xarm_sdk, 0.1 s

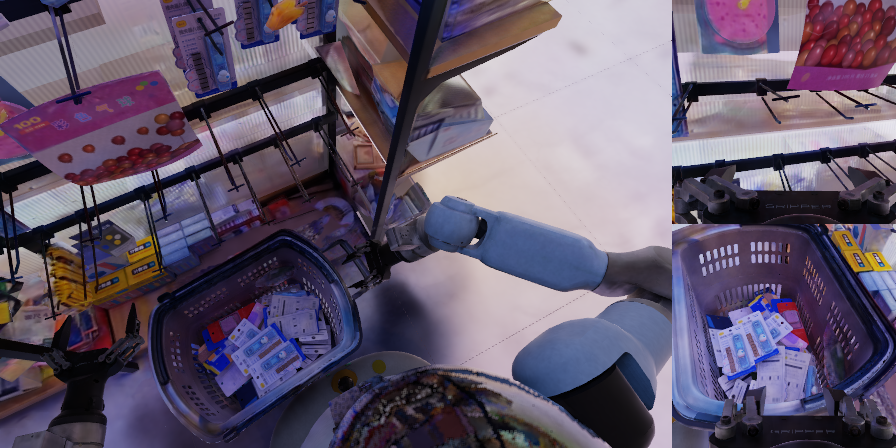R 335 -111 510, 18 60 -78, 98 -20 8, 55. L 419 326 720, 93 -25 -25, -26 -96 -1, 104. Camera 121 27 1378, 36 -18 -91, -45 -89 0
right.set_servo_cartesian([335.3, -111.1, 509.5, 174.4, -38.8, 81.9])
right.set_gripper_position(454)
left.set_servo_cartesian([418.9, 326.1, 720.3, -178.6, -75.5, -16.6])
left.set_gripper_position(850)

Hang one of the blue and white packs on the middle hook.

right.set_servo_cartesian([332.1, -83.9, 500.9, 174.6, -38.4, 84.5])
right.set_gripper_position(444)
